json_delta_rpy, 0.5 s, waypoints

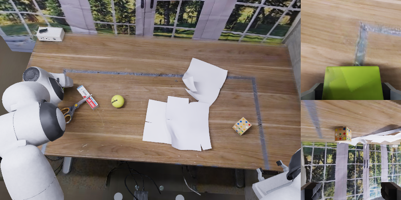R 273 -480 140, 93 37 0, -37 93 0, 76. L 643 509 43, 33 6 -94, 18 -98 0, 57. Camera 68 -6 1128, 44 2 -90, 6 -100 0

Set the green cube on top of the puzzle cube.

{"right": {"grip": 0.99}, "left": {"position": {"x": -3.7, "y": -23.9, "z": 88.6}, "rotation": {"roll": 0.2, "pitch": 0.0, "yaw": -1.5}, "grip": 0.64}}
